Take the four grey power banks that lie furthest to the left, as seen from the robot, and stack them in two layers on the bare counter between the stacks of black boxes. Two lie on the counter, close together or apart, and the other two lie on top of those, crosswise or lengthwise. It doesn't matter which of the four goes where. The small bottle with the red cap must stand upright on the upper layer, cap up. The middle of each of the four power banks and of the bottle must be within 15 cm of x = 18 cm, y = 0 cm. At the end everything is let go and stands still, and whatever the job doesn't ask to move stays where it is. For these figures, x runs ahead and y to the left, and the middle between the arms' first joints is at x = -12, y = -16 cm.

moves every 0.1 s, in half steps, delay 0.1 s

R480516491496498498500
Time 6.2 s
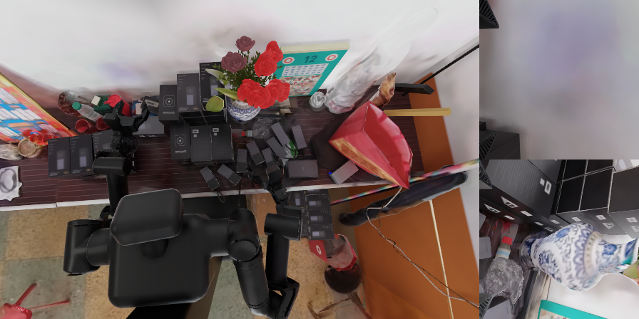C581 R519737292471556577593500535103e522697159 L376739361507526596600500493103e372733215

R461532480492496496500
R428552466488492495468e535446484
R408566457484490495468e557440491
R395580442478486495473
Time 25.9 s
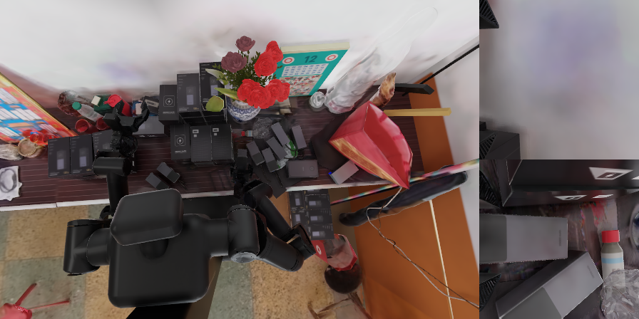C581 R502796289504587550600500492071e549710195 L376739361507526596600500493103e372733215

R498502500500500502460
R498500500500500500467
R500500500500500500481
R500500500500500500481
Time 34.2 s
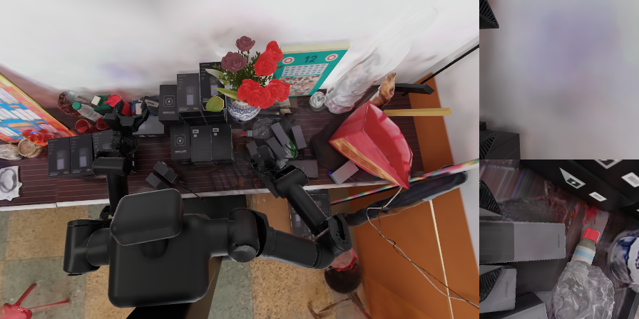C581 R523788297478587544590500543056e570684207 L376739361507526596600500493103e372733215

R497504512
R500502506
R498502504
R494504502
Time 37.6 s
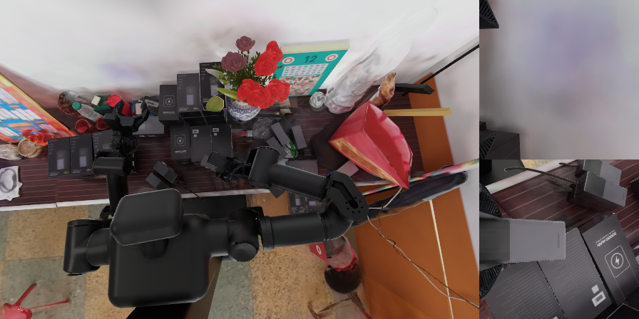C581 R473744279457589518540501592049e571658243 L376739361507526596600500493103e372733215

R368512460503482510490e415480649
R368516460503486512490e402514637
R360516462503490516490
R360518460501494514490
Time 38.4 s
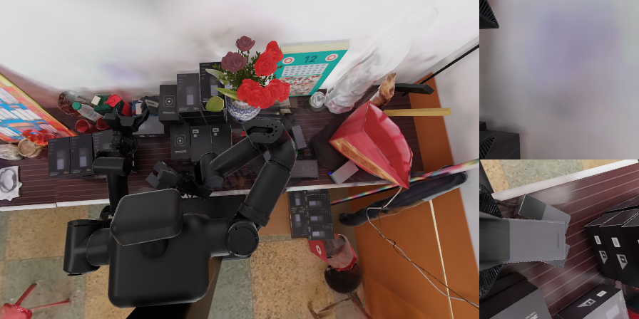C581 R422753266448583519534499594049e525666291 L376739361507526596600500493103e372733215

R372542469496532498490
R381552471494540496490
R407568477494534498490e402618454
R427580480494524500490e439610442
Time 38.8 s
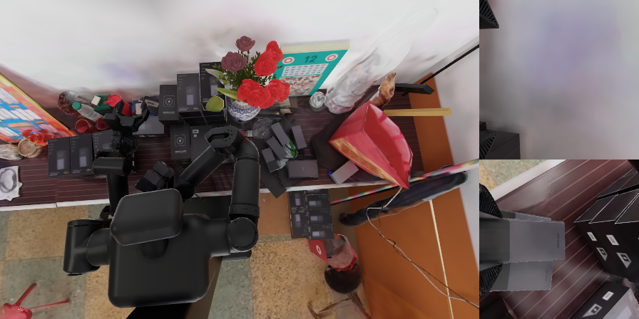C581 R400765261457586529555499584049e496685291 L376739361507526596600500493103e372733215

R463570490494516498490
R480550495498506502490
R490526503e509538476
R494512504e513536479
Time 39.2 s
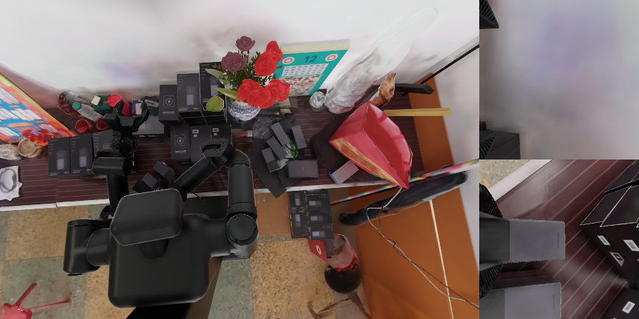C581 R394779259461587531561499579049e489699284 L376739361507526596600500493103e372733215

R494502504
R496498504
R498498506
R498498506
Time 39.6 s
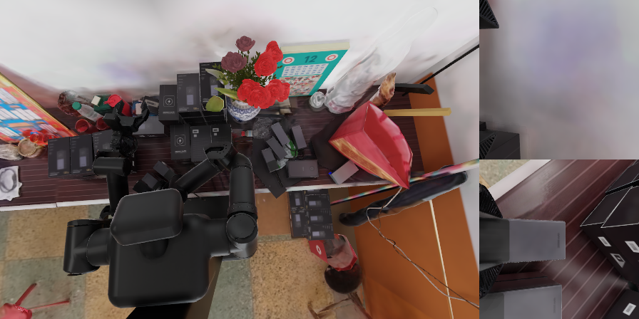C581 R393780258460587531561500579049e491703281 L376739361507526596600500493103e372733215

R498498506
R498498506
R498498506
R498498506
R498498506500502500514
R498498506500502500507
R499470510500504500505
R501442510e516500501
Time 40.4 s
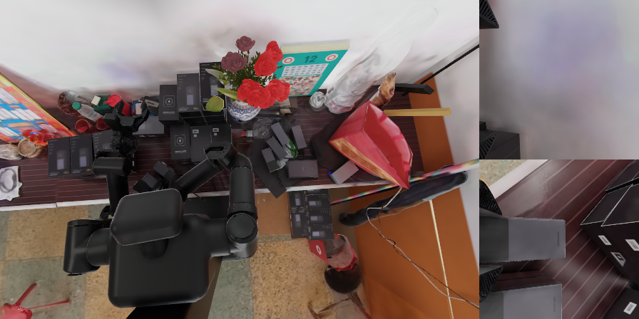C581 R394779259461587531562500579056e492702282 L376739361507526596600500493103e372733215

R526428530498514502500e544500504
R554428541494526502500
R579446555492536502500
R593460563492542504500
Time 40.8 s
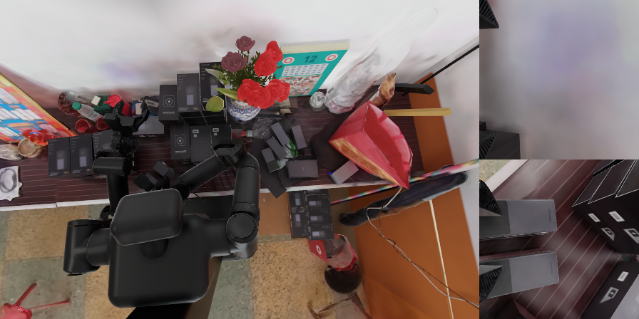C581 R402767265465588533571502570056e501702282 L376739361507526596600500493103e372733215

R605478564490546501500
R605486560490548499500
R607490560492548500500e587472493
R609488556492546502500e587460493
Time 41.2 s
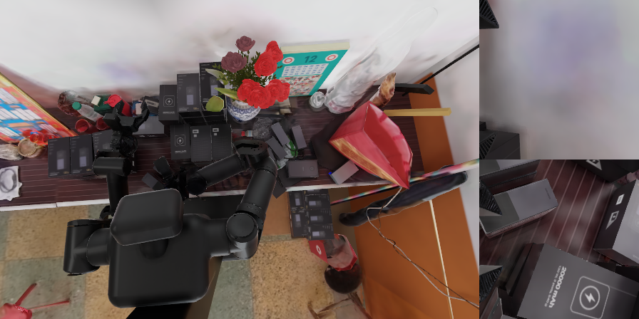C581 R423762278477590537590506542056e520700280 L376739361507526596600500493103e372733215

R615480559496544502500
R615476557498542502500
R615466555502540502500
R617460551504540504500e590444463
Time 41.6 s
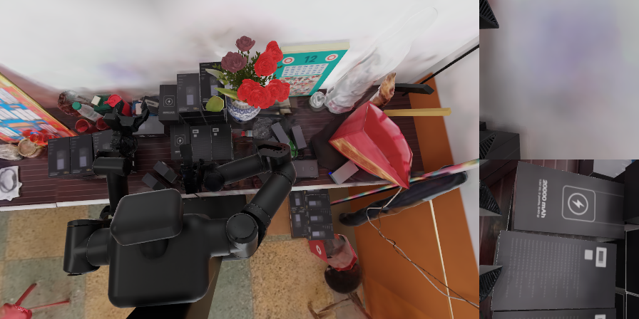C581 R446758289487591540599508512056e539693276 L376739361507526596600500493103e372733215

R618452545508536504500e589436457
R618446541512534503500
R614458543512538505500
R614474547510544507500
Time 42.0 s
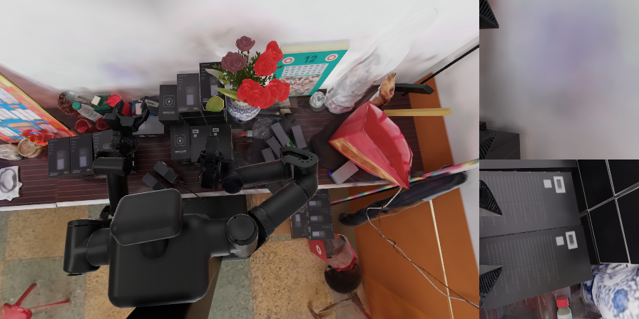C581 R469749299496588547598512486056e556683266 L376739361507526596600500493103e372733215

R601502550506550506500
R587526551504554508500
R573550548500554508500
R565560548498556508500e477522523
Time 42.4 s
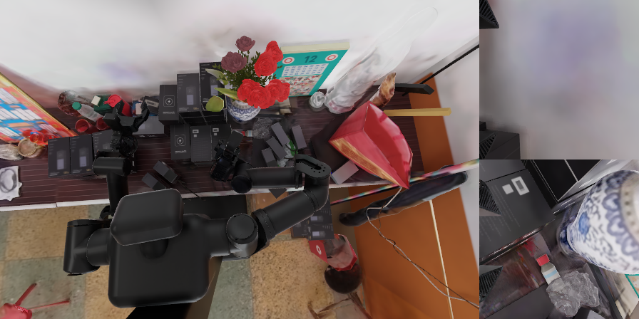C581 R489751309509586550586518453056e562681258 L376739361507526596600500493103e372733215

R551568547498554508500e464528536
R547572549498554508500
R541578548495554510500
R535580548495554510500
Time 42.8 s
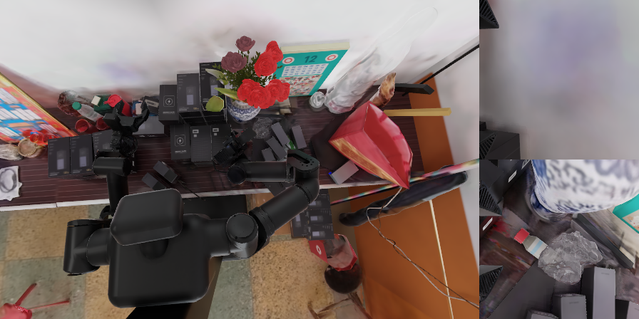C581 R501765319523588541559521422056e556687263 L376739361507526596600500493103e372733215

R531578548496550508500
R527578546495548510500e446536529
R520560535498538508500e457524524
R512536529500526504500
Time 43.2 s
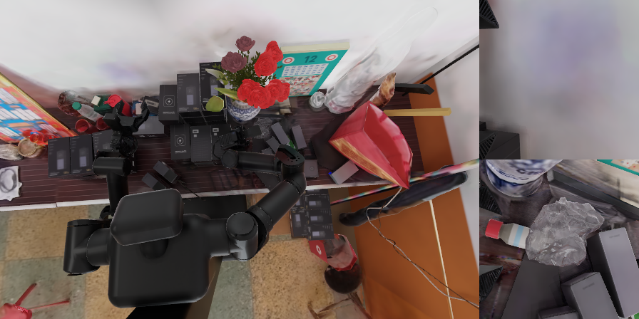C581 R508782328529591528527521406056e546695268 L376739361507526596600500493103e372733215

R505520516500516502500
R504512508500508502500
R500506504
hold
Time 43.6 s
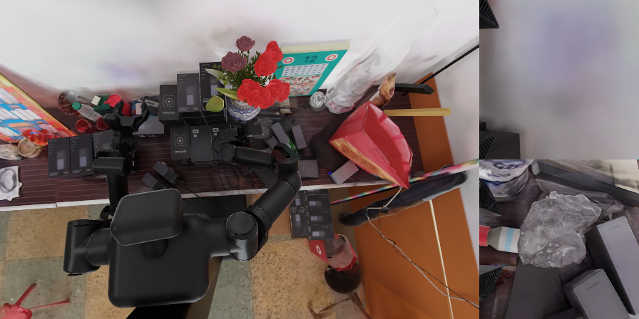C581 R510786331531592526517521404056e543698270 L376739361507526596600500493103e372733215

hold
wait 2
R506524508
R513550517
R517556511
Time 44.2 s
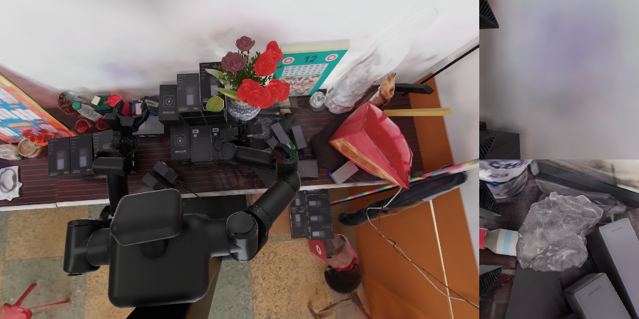C581 R510789333530592526517522404056e542699269 L376739361507526596600500493103e372733215

R518550509
R512532507
R506518502
R500508502500500500460
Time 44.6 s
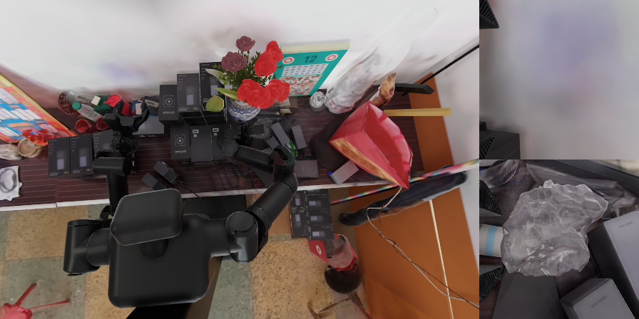C581 R513798335530592525517521404056e540703268 L376739361507526596600500493103e372733215

R498502500498500500460
R498500500500500500468
R498498502500500500482
R500498502500500500482
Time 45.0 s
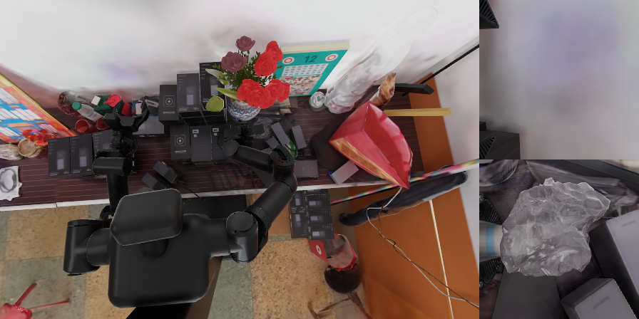C581 R513799334530592525517521404034e540703267 L376739361507526596600500493103e372733215

R500498502500500500482
R481490483499500510490
R462482464499500522490
R466470458499500524490
R476460459497500520490
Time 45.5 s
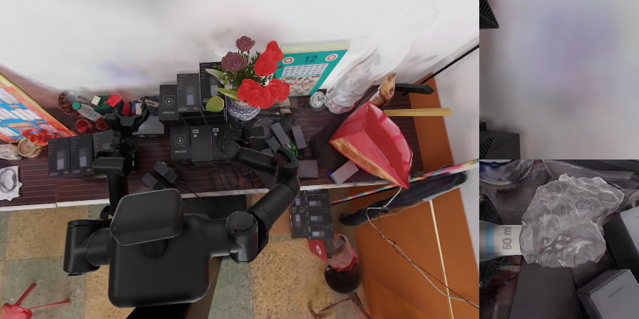C581 R508796330521595524515521404034e544701265 L376739361507526596600500493103e372733215

R496428464497500518490
R514400465497500514490
R514382467497498516490
R498376462497496520490
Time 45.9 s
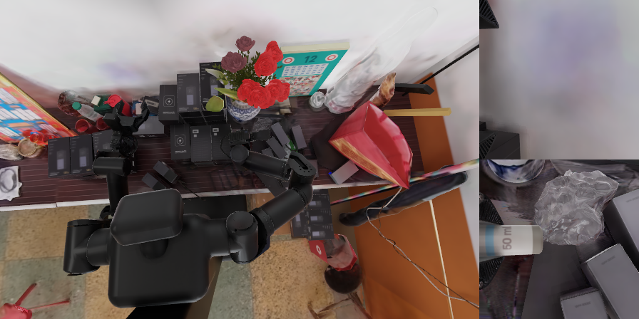C581 R507781321509597521513520403034e555694259 L376739361507526596600500493103e372733215

R464384456497496522490
R433396450497494526490
R407416447494492530490
R399432450494494528490
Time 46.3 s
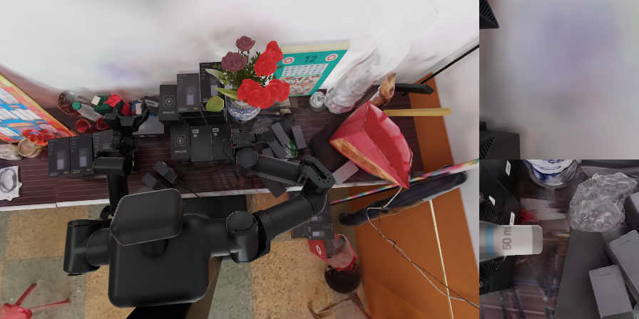C581 R497759311491598516513517402034e563685254 L376739361507526596600500493103e372733215

R385448447492494530490
R377456445492492530490
R377466447492492530490e453572509
R373472443490492531490e444586503
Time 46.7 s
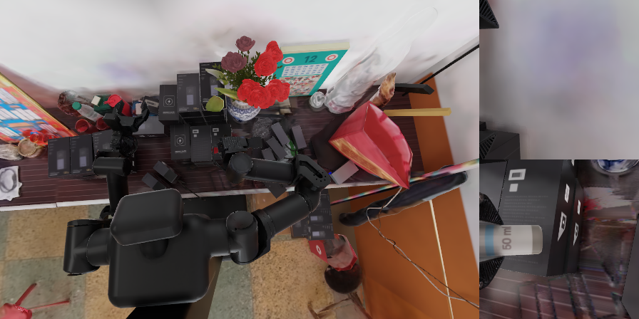C581 R474749300471595510514515402034e558691257 L376739361507526596600500493103e372733215

R372488435486494535490
R373494439488494533490
R375506439486496533490
R373512437486494533490e427592448
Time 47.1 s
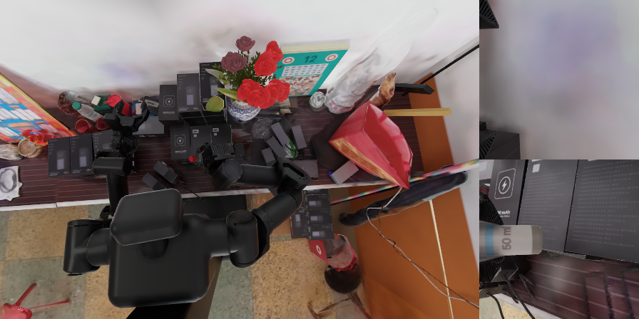C581 R448746289449586502516512402034e546708255 L376739361507526596600500493103e372733215

R375518439484496535490e426590428
R376524435482496535490
R377524443484498535490
R377524447484498535490
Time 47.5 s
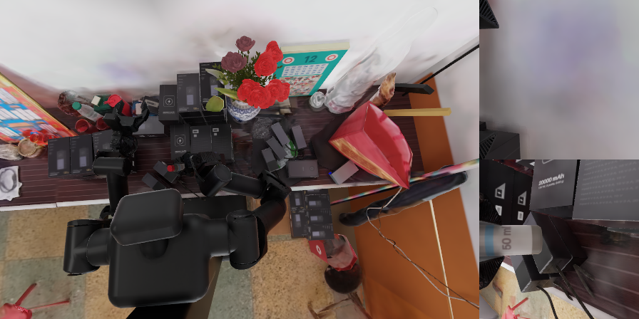C581 R422749278429570493517507402034e531723243 L376739361507526596600500493103e372733215

R376526453484498535490
R376526459486500537490
R382532465486500535490
R388540468486500533490
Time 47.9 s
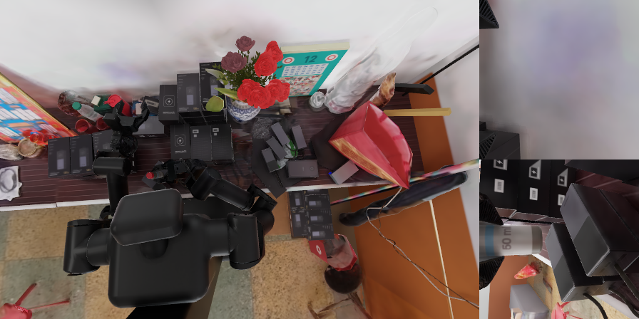C581 R396753270413547487517504401034e519731230 L376739361507526596600500493103e372733215

R423544478491500522490
R459548482493500510490
R484534493e499500510
R494522494e507498514
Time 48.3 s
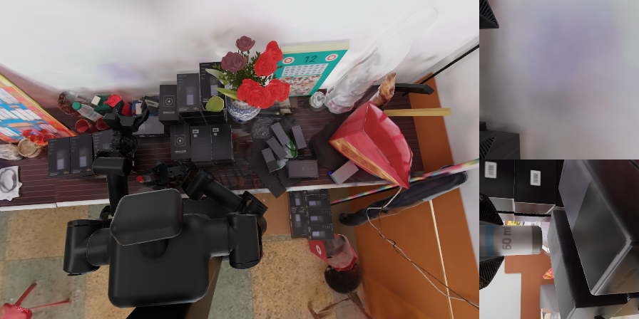C581 R382760266407534485516501401034e511733226 L376739361507526596600500493103e372733215

R500512498
R500504498
hold
hold
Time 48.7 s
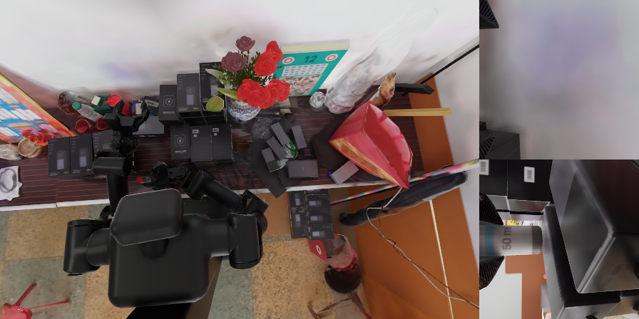C581 R381762266407534485516500401034e512733227 L376739361507526596600500493103e372733215

hold
R502504498
R504508500
R502510500
R502506500
R500502500500500500523
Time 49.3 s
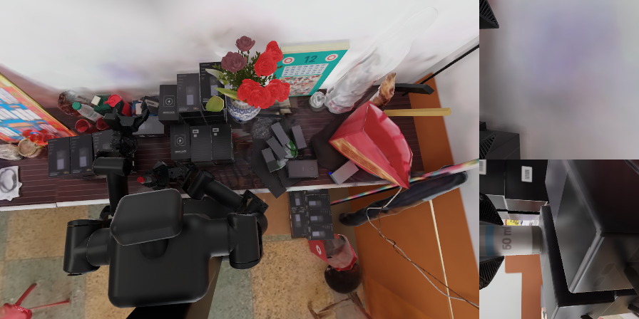C581 R382763266407534485516500401034e512733227 L376739361507526596600500493103e372733215

R500502500500500500523
R500502500500500500519
R500500500500500500507
hold
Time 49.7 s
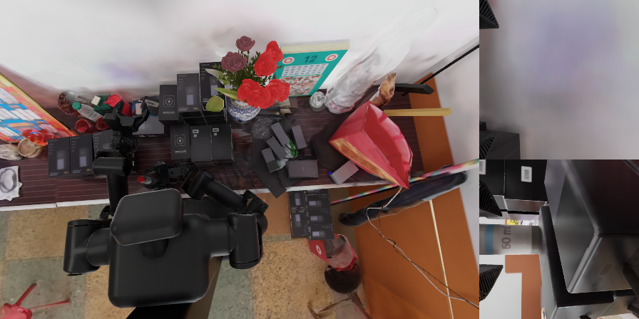C581 R382764266407534485516500401054e512733227 L376739361507526596600500493103e372733215

hold
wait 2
R530492504500500494500
R558482509503500488500
R565478514503500488500
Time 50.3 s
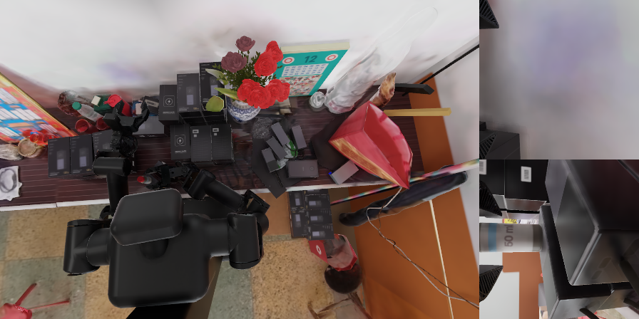C581 R385763266408537485516500401055e514733227 L376739361507526596600500493103e372733215

R559478511503500490500
R542486508502502492500
R524492505
R510496501
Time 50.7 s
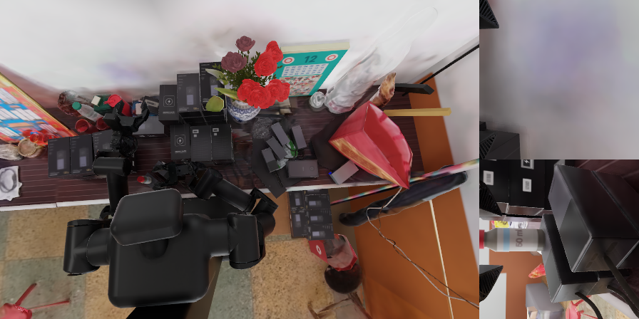C581 R395759268411543486516501401055e521731228 L376739361507526596600500493103e372733215

R506500502
hold
hold
hold
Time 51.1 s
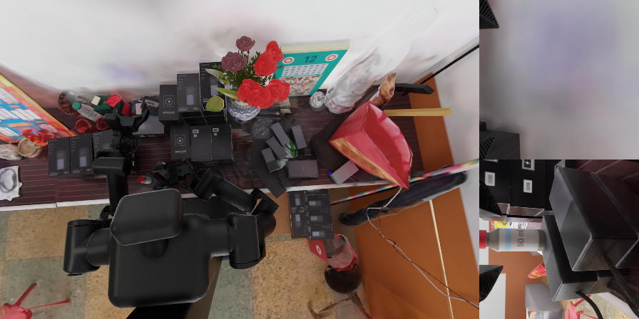C581 R396758268411543486516501401055e522731228 L376739361507526596600500493103e372733215

hold
hold
hold
hold
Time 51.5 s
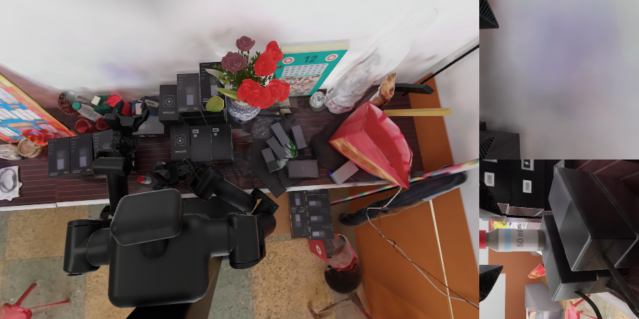C581 R396759268411543486516501401055e522731228 L376739361507526596600500493103e372733215

hold
hold
hold
hold
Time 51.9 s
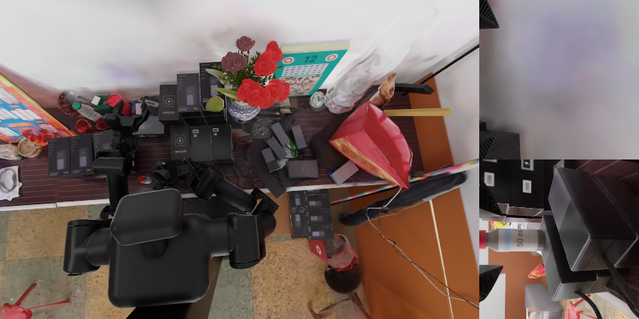C581 R396759268411543486516501401055e522731228 L376739361507526596600500493103e372733215

hold
hold
hold
